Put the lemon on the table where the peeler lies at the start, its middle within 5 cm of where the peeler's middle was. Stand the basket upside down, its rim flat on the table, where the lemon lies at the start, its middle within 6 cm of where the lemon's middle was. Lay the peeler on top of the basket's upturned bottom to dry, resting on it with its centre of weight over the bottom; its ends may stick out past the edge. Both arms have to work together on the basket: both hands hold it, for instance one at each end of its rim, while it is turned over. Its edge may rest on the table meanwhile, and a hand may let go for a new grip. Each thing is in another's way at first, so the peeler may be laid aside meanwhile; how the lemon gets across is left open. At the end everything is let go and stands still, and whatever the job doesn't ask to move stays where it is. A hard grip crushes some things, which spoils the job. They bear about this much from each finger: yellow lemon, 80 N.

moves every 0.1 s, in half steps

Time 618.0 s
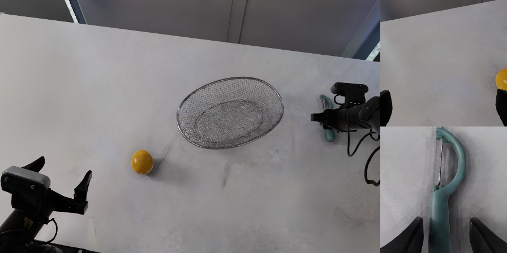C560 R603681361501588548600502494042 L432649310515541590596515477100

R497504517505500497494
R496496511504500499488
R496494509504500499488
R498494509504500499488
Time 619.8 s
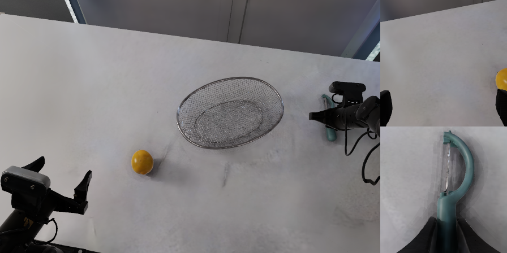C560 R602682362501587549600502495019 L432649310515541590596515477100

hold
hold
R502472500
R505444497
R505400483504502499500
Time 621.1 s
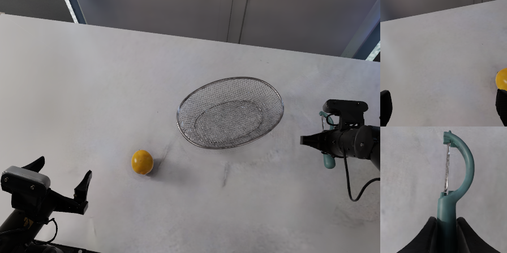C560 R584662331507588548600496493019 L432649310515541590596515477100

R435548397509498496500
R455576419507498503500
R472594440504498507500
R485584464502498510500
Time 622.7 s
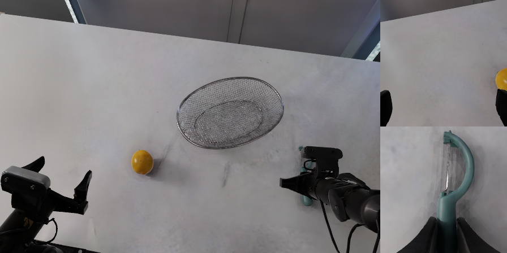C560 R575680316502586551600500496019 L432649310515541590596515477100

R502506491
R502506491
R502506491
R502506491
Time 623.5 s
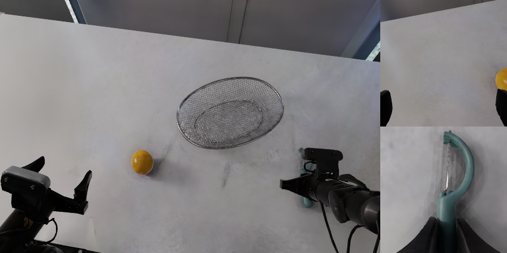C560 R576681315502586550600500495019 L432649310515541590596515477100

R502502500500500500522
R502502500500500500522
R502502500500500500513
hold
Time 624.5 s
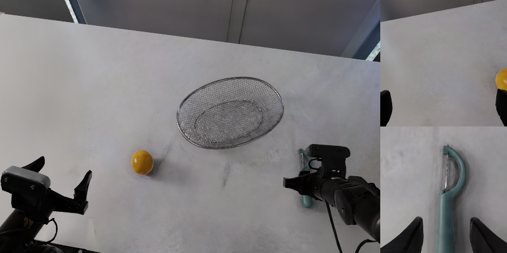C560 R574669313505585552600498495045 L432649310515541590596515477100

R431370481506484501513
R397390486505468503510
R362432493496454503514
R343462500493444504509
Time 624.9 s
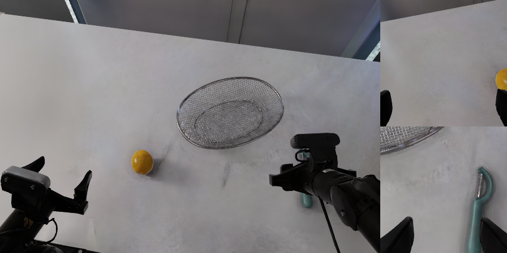C560 R557653312494584554599499513063 L432649310515541590596515477100

R334482506494440501513
R332494509494440501509
R331498511498442498513
R331498511500442498510
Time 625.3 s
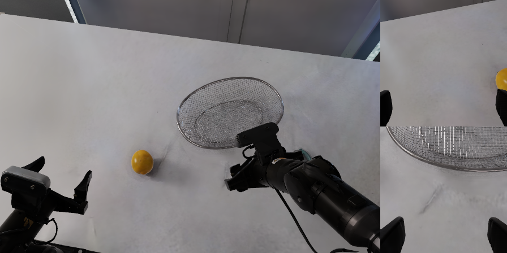C560 R530652314477585547589499545080 L432649310515541590596515477100

R331498511504446499513
R331498511504450499509
R332500509505458503508
R330502507505462505500
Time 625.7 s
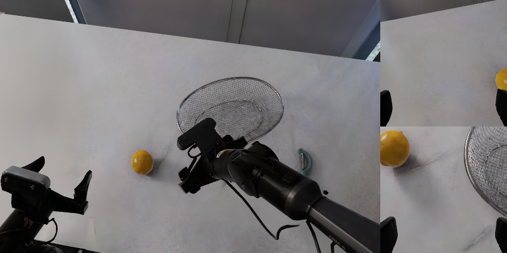C560 R502653316466585540574498567093 L432649310515541590596515477100

R349506501501474506500
R367508500499482506500
R416504500497490505500
R459498498
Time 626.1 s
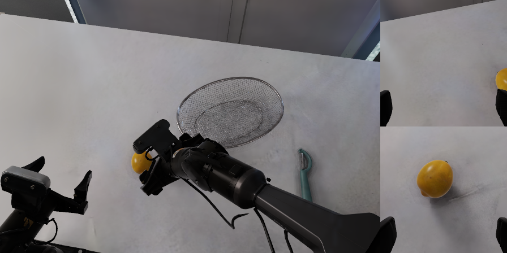C560 R483656317459584536566499575094 L432649310515541590596515477100

R487496496
R495494495
R495494495
R495494495
R495494495
R495494497
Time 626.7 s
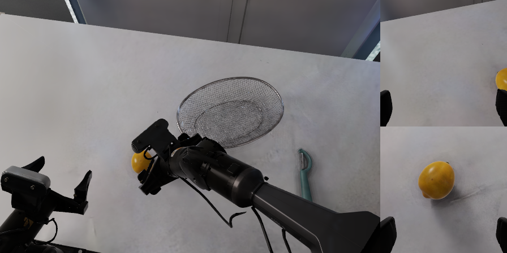C560 R483656317459584536566500575094 L432649310515541590596515477100

R495494495
R495494497
R495496497
R495496497
R495496497
R495496497
R495496497
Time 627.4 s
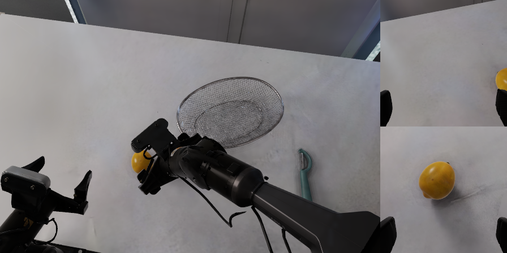C560 R482655317459584536566500575094 L432649310515541590596515477100

R497496496
hold
hold
hold
R467538521
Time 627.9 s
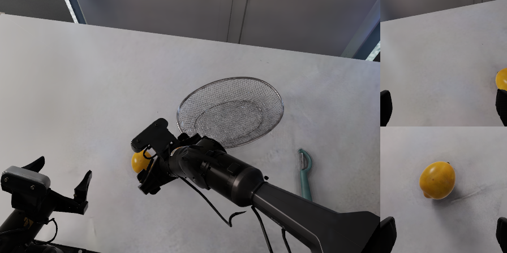C560 R482656317459584535566501575094 L432649310515541590596515477100

R435578541500498500500
R421608552502498500495
R423618554502498502495
R442592546503500504494
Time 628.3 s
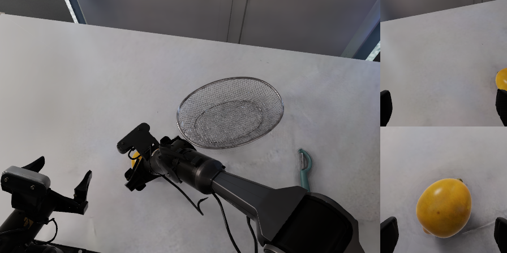C560 R471674324460585533565501576089 L432649310515541590596515477100

R457566539
R476532525505500503491
R487508515505500503491
R494496509505500503491
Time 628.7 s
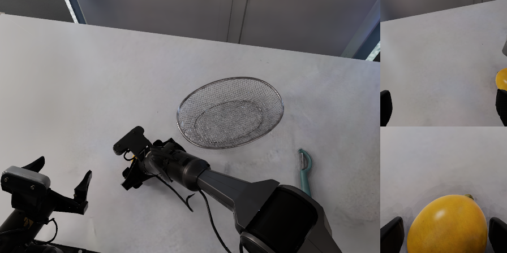C560 R467681327460585533565501576078 L432649310515541590596515477100

R493492507503500504491
R495494507503500504491
R495496505503500504491
R497498505502500502491
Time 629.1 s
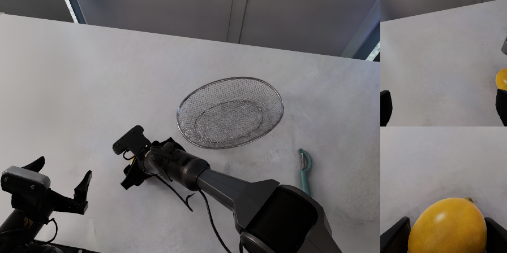C560 R467681327459585534565501576065 L432649310515541590596515477100

R497496505502500502491
R499498504502500502491
R499498504502500502491
R499498504502500502491
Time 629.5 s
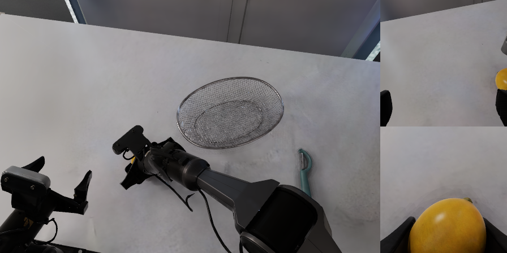C560 R467680327459585534565501576056 L432649310515541590596515477100

R499498504502500502491
R499498504502500502491
R499498504502500502491
R499498504502500502495
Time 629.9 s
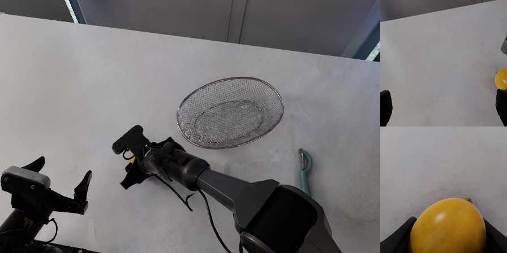C560 R466680327459584534565501576054 L432649310515541590596515477100

R501498504502500500495
R500500502500500500495
R502500502500500500506
R502498502
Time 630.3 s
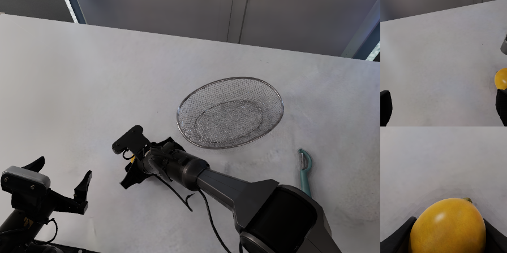C560 R466680327458584534565501576054 L432649310515541590596515477100

hold
R502478502
R500456502
R504410501
R504366501503502504500
R529344515505508505500
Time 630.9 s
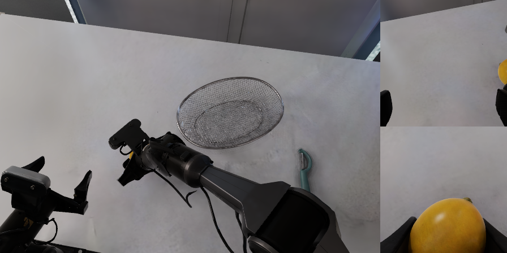C560 R467670326459585533564501577054 L432649310515541590596515477100

R558346525505516505500
R603392539502526502500
R635434545500532498500
R654468547497534496500
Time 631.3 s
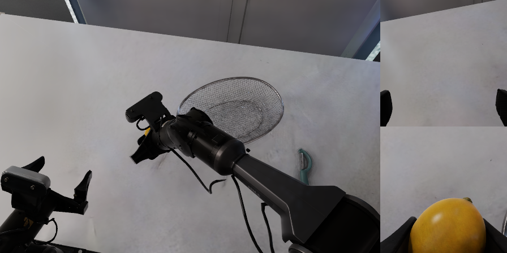C560 R482653333462584540574501568054 L432649310515541590596515477100

R660486546497536496500
R660488544500536498500
R656486545502536500500
R652482547504536501500
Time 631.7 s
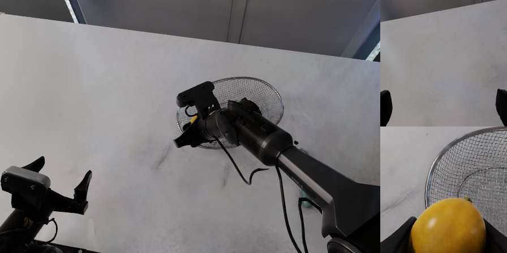C560 R508654340473586544586501551054 L432649310515541590596515477100

R650480548507536503500
R652480547507536503500
R650482546506534501500
R652482545504534501500
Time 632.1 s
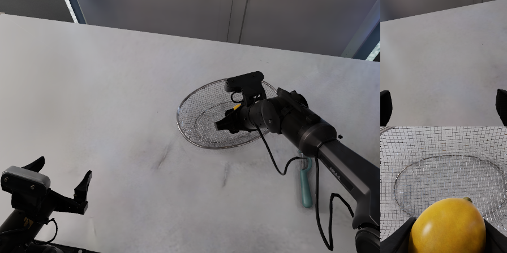C560 R534654348483585549595500532054 L432649310515541590596515477100

R649482544504534501500
R649484544504534501500
R649484544504534501500
R648486546502534500500
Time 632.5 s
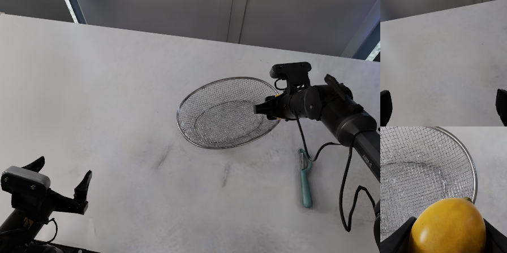C560 R559652355493584553599500513054 L432649310515541590596515477100

R650490546500534500500
R651494541500534500500
R653496539502534500500
R648510538504532501500
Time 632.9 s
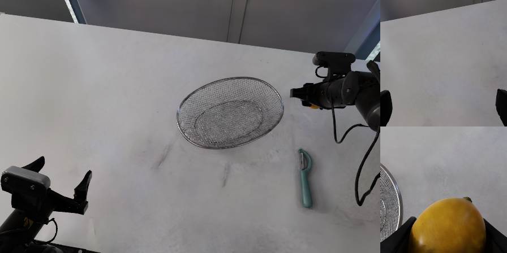C560 R584653362504584554600500493054 L432649310515541590596515477100

R644522537504532501500
R612564529502524500500
R578596525500518500500
R540610517500510500500
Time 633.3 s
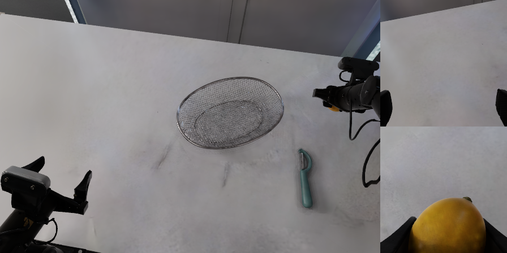C560 R601665366510585552598500480054 L432649310515541590596515477100

R516608511
R507582505
R505556505
R503524505
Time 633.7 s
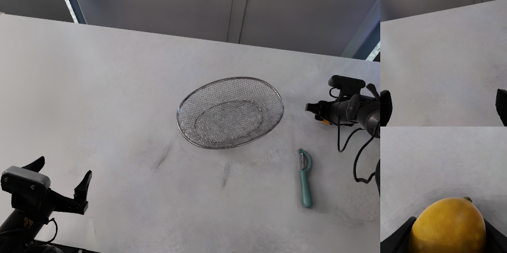C560 R602680367511585552598500479054 L432649310515541590596515477100

R503504505
hold
hold
hold
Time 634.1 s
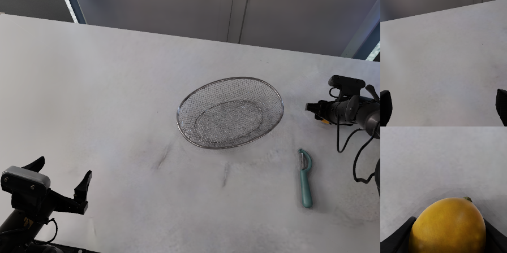C560 R603680367511584553598500479054 L432649310515541590596515477100

R502500500500502500522 L513480506485498487495
R502500500500502500522 L527460511471498475495
R498470492500500502512 L541446520461496467491
R497440482 L549444529456494462493
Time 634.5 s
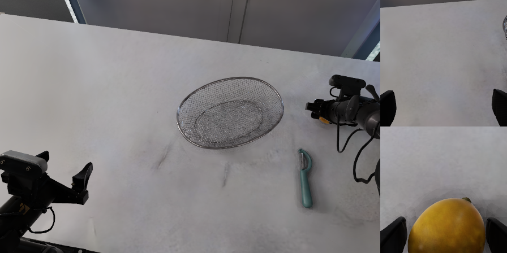C560 R603679367511584553598501478074 L436642312519552583597501477091

R494400471499496504500 L556454538452490463491
R493372465499494506500 L561462543450488465494
R475372468500486508500 L567472550449484469491
R457376476500478508500 L570480555448482476494
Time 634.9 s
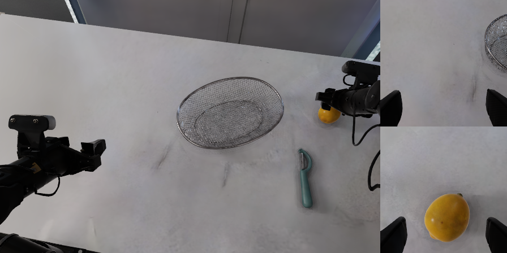C560 R601660363507584555598504482074 L447635319527568568596477485080

R434416495496468511495 L579494560447480478491
R420454506493460514495 L583504561447480480493
R406490519491452516491 L592520561446478484490
R397512525489446518491 L600532560446476486493
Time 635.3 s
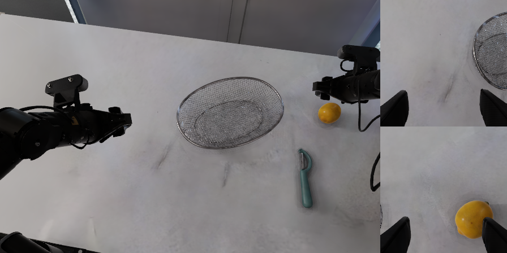C560 R590652366490584553599510502065 L461636330527583549594467504067

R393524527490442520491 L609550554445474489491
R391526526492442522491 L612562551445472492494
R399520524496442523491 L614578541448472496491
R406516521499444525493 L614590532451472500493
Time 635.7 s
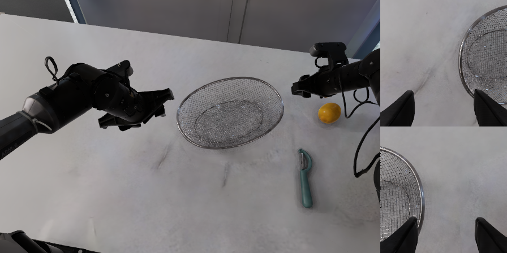C560 R574656372466583544592521531052 L479647339525593527591468527056

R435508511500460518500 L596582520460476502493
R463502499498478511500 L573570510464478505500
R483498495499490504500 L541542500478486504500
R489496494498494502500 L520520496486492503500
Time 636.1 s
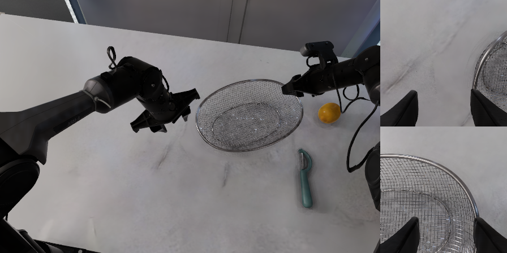C560 R569657373457581540587526541050 L490657341520597514588476541051

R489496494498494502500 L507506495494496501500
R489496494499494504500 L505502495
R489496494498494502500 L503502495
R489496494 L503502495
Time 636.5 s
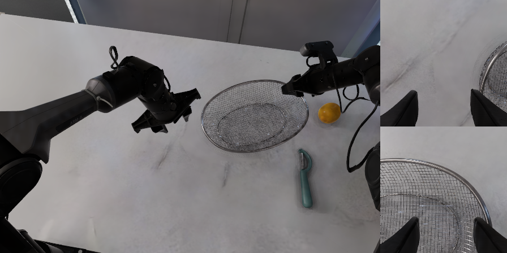C560 R569657373457581540587526542050 L490657341520597513587476542051

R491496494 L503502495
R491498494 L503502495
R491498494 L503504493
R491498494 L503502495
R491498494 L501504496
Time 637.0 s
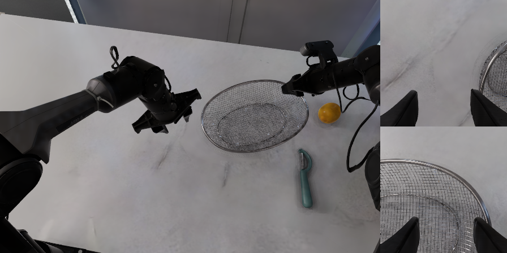C560 R569657373456581540587526542050 L491657341520597513587476543051

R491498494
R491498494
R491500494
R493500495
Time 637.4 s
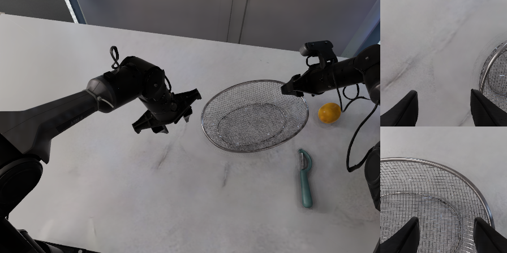C560 R569657373456581539586527543050 L491657340520597513587476543051

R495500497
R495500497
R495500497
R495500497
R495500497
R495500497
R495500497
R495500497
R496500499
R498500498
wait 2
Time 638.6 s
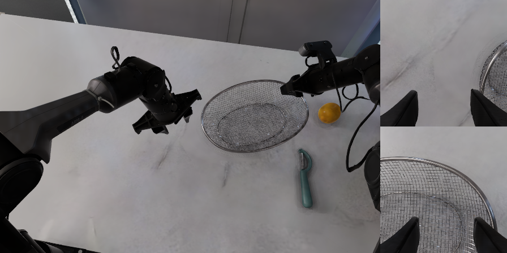C560 R568657372455581538586527543050 L491657340520597512587477543051

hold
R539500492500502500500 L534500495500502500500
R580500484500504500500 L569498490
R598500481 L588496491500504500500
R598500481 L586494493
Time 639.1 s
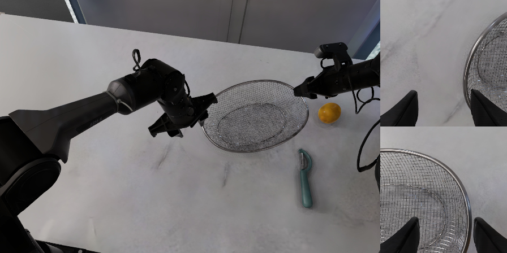C560 R579657370456581539587527542050 L502658338521597510588477542051

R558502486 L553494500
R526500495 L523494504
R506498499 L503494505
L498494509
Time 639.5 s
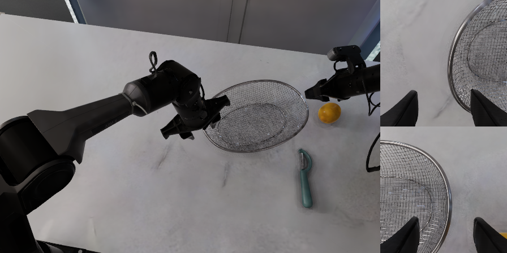C560 R584657369456581540587527542050 L507658337520597510588477542051

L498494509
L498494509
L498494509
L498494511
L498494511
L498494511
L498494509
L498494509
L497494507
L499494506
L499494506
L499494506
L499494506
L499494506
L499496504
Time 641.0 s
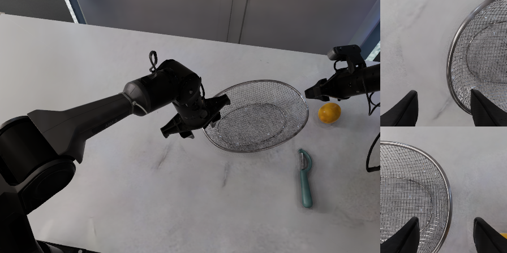C560 R584657369456581540587527542050 L507658337520597511588477541051

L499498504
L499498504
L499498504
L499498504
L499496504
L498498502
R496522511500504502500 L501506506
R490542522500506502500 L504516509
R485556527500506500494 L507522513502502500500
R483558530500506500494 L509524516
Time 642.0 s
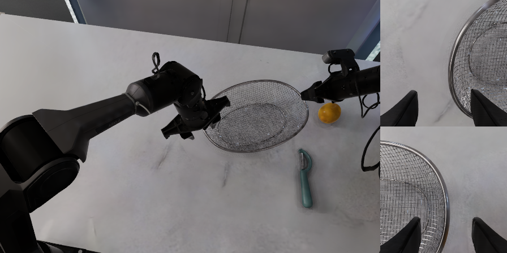C560 R582663371456580539587528540046 L507660338519598510588479542051

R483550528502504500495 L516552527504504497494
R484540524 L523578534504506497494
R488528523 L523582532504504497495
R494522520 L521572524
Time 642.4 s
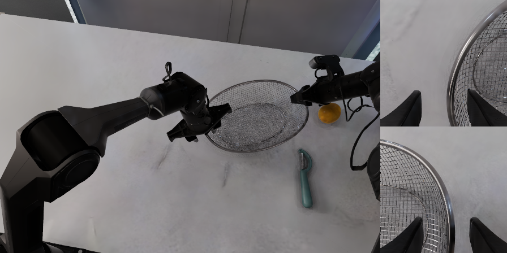C560 R578670374455580539587529540043 L509672341518598510590479539044

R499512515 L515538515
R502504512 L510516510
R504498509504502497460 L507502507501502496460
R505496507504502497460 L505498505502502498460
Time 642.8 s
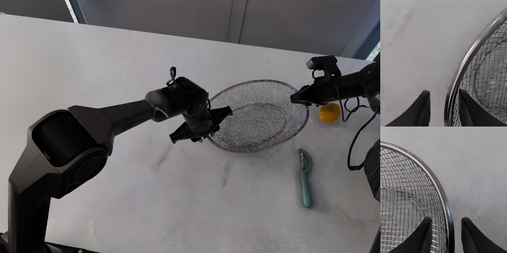C560 R578672375455580539587529540018 L511676343519598511589478539019

R505498505502502498473 L505498505502500498473
R507498507502504498493 L498504500500500498490
R505498505502502498493 L498506498498498500491
R507498505502502498493 L498506498498498500491
R507498505 L498504498
R505498505 L498506498
R505498505 L498506498
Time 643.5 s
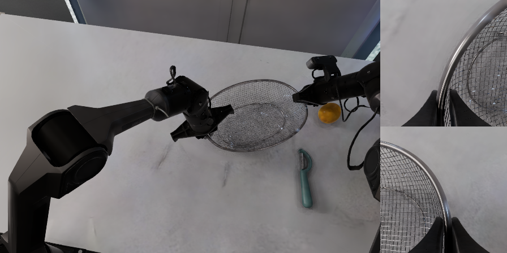C560 R578672375455580539587529540008 L511675343520597512590477538010

R507498505 L498506498
R505498505 L498506498
R505498505 L498504498
R505498505 L498504498
R507498503 L498504498
R507498503 L498504498
R505498503 L498504498
R505498503 L498504498
R505498503 L498504498
R507498503 L498504498
R505498503 L498504498
R505498503 L498504498
R505498503 L498504498
R507498503 L498504498
R505498503 L498504498
R505498503 L498504498
R505498503 L498504498
R505498503
R505498503
R505498503
R505498503
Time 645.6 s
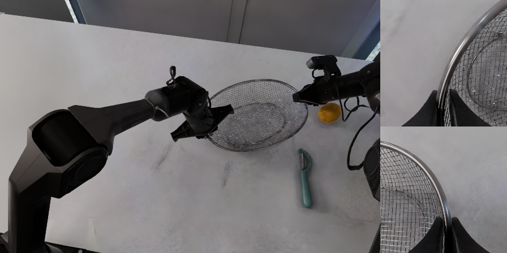C560 R578672376455580539587529540007 L511675344521597512590476538010

hold
hold
R496484491509510502493 L482486510507508503491
R488470480515520505493 L465472521513518504491
R480464469521530504493 L449466532520528506491
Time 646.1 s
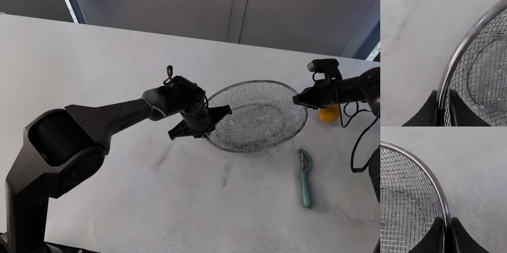C560 R577671372457579544589529535007 L509675345521597513592476532010

R476458470525536501493 L443462544526532507491
R475454474526546489493 L443462550529532504491
R475456474524552479493 L445462552531532504491
R472460473526554477493 L447466551533534504491
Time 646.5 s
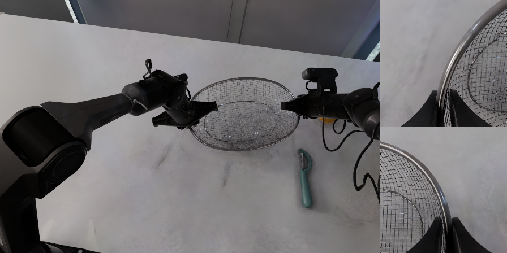C560 R571666365474576560597519518010 L499672351521596520596476513011

R474464472530558478492 L451466551535534503490
R476468472536556489491 L457466549538534505490
R476468472541554500490 L463464548540532506490
R470470473547538513490 L466464545542526508490
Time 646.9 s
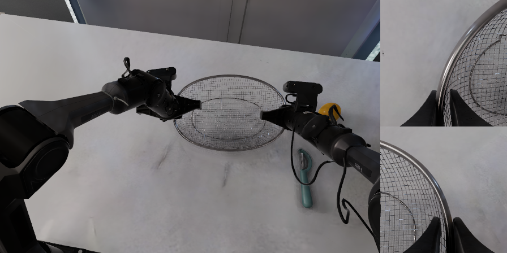C560 R564664358498567574600507497013 L490670358521593531598480493012

R467468478551524522490 L465466542547520509490
R455468489555504530490 L460470532550514504490
R444466495558490533490 L450476524551510500490
R436472498555482530490 L442488518545510489490
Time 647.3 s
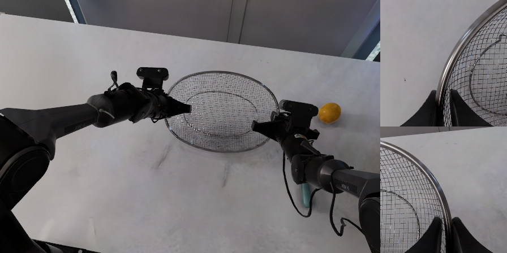C560 R557664354493545589598518499010 L483668361523582552597485481012

R431476499552478524490 L437494510539512480490
R441482499544484516492 L442496507532522475490
R451494500537492511493 L454494505527530472490
R477504496522498506494 L478492500517528480490
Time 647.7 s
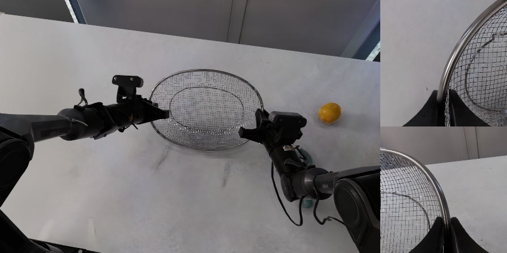C560 R547661354480521596596525514007 L474669363540568561592473470008

R495506495511502502494 L491492498509520494492
R503504495502504500532 L500494500507510503494
R504502497500504500532 L500496502505508505495
R504504497500502498523 L500498502505508507495
